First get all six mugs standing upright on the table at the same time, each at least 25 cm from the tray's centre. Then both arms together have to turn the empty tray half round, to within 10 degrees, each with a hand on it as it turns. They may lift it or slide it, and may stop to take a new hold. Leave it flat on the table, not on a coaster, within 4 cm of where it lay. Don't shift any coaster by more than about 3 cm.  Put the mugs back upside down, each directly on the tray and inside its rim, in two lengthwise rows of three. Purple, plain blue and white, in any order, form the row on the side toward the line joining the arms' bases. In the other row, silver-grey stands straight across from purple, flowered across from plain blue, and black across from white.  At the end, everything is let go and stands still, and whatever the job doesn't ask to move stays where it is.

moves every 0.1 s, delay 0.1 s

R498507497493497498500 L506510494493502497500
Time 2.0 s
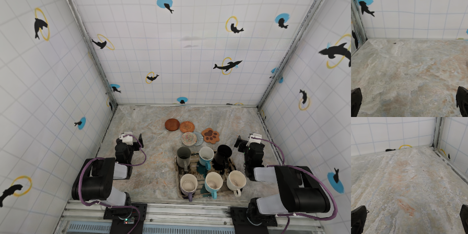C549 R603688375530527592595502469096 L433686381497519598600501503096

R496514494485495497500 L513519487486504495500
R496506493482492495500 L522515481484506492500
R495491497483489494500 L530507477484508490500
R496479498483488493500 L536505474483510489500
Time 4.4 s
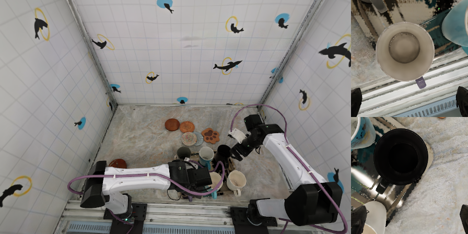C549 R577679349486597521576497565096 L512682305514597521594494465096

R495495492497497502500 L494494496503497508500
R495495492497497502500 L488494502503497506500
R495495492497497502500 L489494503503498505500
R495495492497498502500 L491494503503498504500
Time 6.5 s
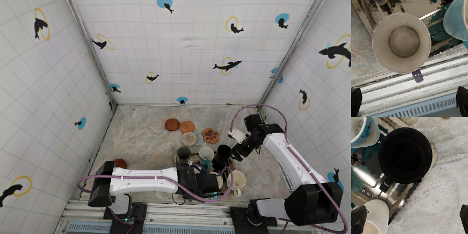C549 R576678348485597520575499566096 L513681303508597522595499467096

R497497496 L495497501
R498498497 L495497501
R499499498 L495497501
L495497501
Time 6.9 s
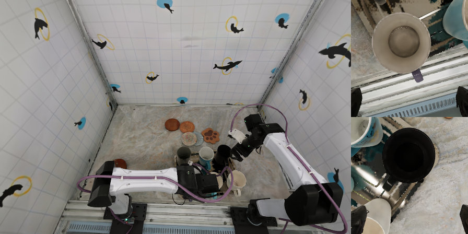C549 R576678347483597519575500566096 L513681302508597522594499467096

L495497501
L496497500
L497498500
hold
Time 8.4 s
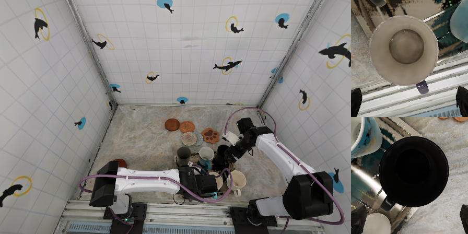C549 R571689351482597518574501567096 L513688305507597524594502466096

R489533518503504502500 L505527514
R488533517503503502500 L505526515
R487532518502503502500 L505526515
R487530515501503502500 L505526515501501498500
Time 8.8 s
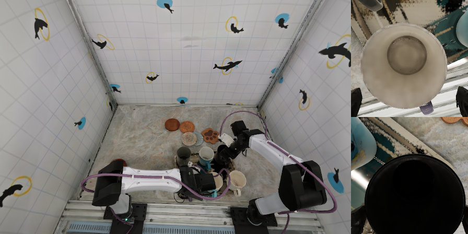C549 R568698354481597518574502567096 L513695308507597525594501466096

R488528512500503502500 L505527515
R492519508501503501500 L505526516
R495512504501503501500 L504525518
R498507502502503501500 L503524518501501499500
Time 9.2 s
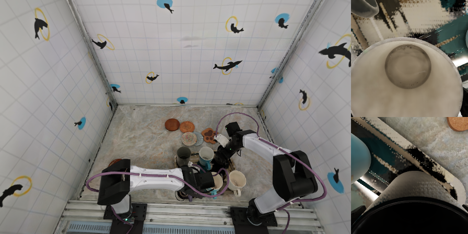C549 R564704358481597517574503567096 L514701312507596525594502466096

R500507501501503501500 L501523516500501500500
R500507500501503501500 L500518511
R500507499500503501500 L499512508
R500507499500503500460 L499508505500501499460
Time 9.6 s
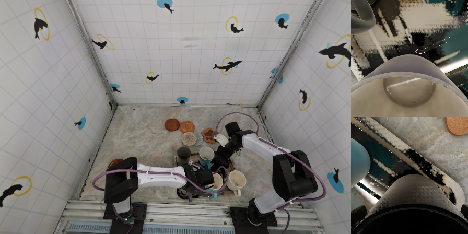C549 R564704358480596518574503567096 L515706315506596526594503467096

R501507498500503500460 L498507504500501499460
R500507498500503500460 L499507503500501499460
R501507498500503500460 L498507503500501499460
R501507498500503500460 L498507503500501499460
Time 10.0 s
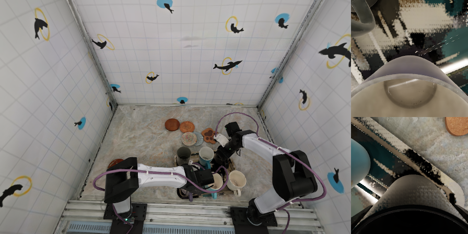C549 R564704358480596518574503567080 L515706316506596526594503467085

R501507498 L498507503
R501507498 L498508503
R504495490496502498490 L490493499498501503490
R506483482493502497490 L481479496496501507490
R506459488495500496490 L484453497496503505490
R506435496499498497490 L489429500495505502490
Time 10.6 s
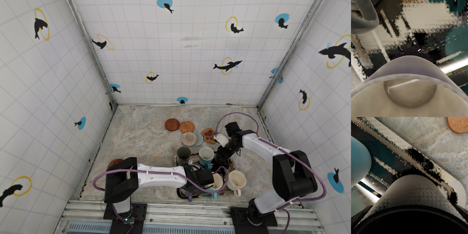C549 R564704357481597514574505567080 L513705315503597525594506466085

R517429524505500498490 L476428513495506497490
R531435544508503498490 L455438522495506497490
R546463551505506497490 L429465528493507501490
R554491552500507497490 L419485528492509504490
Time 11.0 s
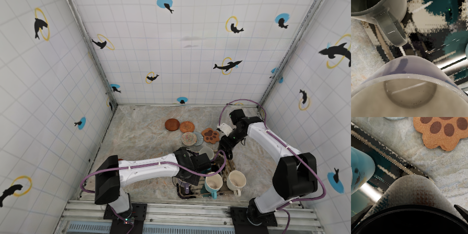C549 R571683369482596522578501563080 L504685324505597523594503466085

R553509551498505497490 L419500525491511504490
R551509555500505498490 L424503524491513502490
R543509553504503498490 L430500526494514497490
R536512548506503499490 L433498528496514495490
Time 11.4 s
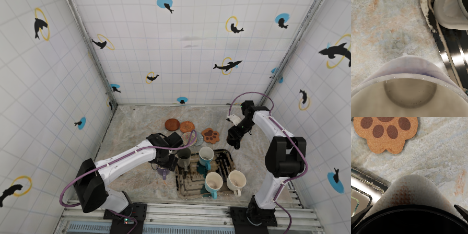C549 R586690383485597518583503556080 L480686336499599515594507465085

R522518528504500499490 L434498529498514493490
R513521518504499499490 L437498531500515492490
R506514512505498499490 L438500531502515492490
R504511509505498499490 L439501534504515492490
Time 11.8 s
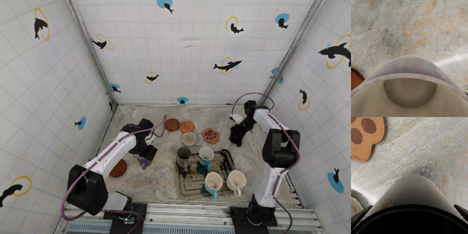C549 R592698390486597517585503553080 L454687347500599510594504465085

R504511508504498499490 L440502539506514492490
R504511508504499499490 L440498546509513492490
R504512506503499499490 L439493553514512493490
R504512504 L437491556516511494490
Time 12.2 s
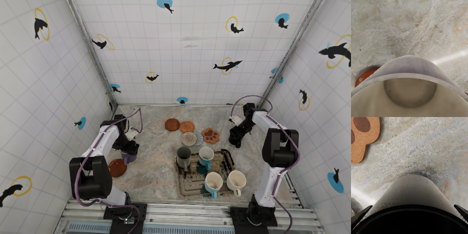C549 R592703390486597518584502554080 L430691356504600507593498463085

R504507505 L439498554517510496490
R504503506 L441504551517508497490
R504502504 L461515538514507497490
R504502503 L478521528511506497490
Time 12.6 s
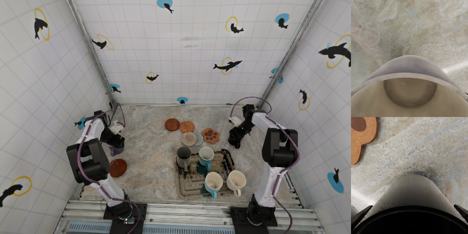C549 R592705390486597519584502554080 L409695369506599514592500461085

R504502502 L494518520510506497490
R504502502 L502515515509505496490
R504502502 L505514511508504496490
R504502502 L505513511507503496490
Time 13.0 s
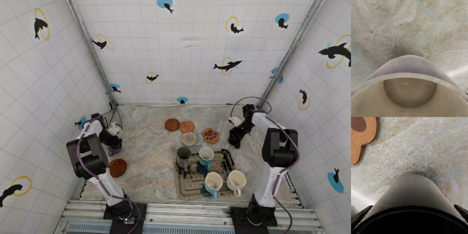C549 R592705391486597519584502554080 L404702372507598516591501458085

R504502502 L505513510507502496490
R504502502 L506513508506502495490
R504502502 L507508507506502495490
R503502502 L506503508506502495490
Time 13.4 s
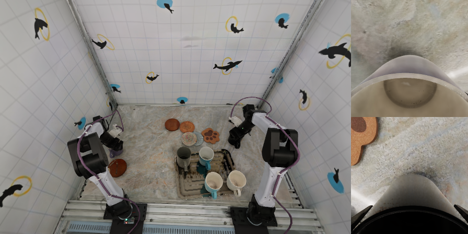C549 R592705391485597520584502554080 L405706372507598517591501458085

R503502501 L506503507505502495490
R503502501 L506503506505502495490
R503502501 L506503506505502495490
R504502501 L506503506505502495490
R503502501 L506503506505502495490
R503502501 L506503506505502495490
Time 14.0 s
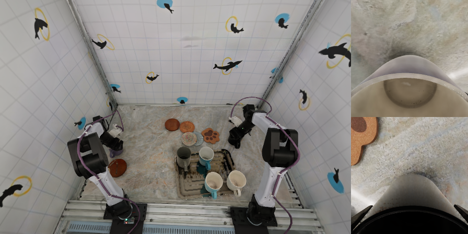C549 R592705391485597520584502554080 L405706373507598518591501458085

R503502501 L506503505504502496490
R503502501 L506503504503502496490
R503502501 L505503502502501497490
R503502501 L505503501501501497490
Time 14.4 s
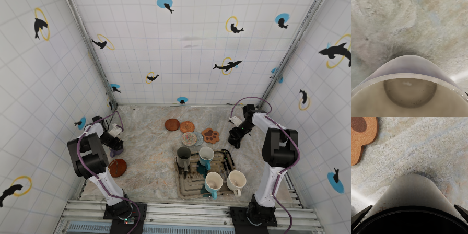C549 R592705391485597520584502554080 L405706374509598520590501457085

R503502501 L505503501501501497490
R503502501 L505503500501501497490
R503502501 L505502500501501497490
R503502501 L505503500501501497490
R503502501 L505503500
R503502501 L505503500
R503502501 L505503500
R503502501 L505503500
R503502501 L505502499
